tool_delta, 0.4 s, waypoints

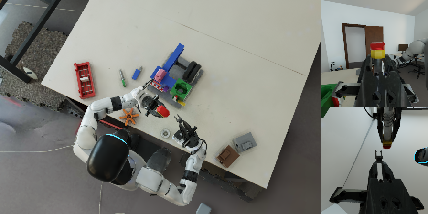R 89 1150 204, -44 -62 65, -69 -23 -68, 13. L 13 1140 246, 66 -50 -55, -64 0 -77, 29. Camera 1398, 0 97 23, 100 0 0

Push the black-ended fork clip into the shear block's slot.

R503523522475518483487 L500500500500500500471
